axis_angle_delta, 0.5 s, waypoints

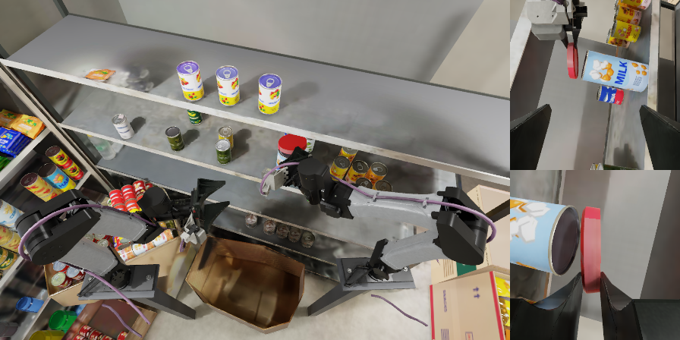R 318 -157 531, 91 32 -27, 25 9 96, 16. L 196 73 487, 8 -100 3, -25 -5 -97, 87. Camera -187 -7 1199, 55 -2 -83, -3 -100 0

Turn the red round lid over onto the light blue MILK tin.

right position: 0.6 0.4 -0.7; rotation: -0.73 0.09 0.68 0.9; gripper: 0.0
left position: 0.0 0.0 0.0
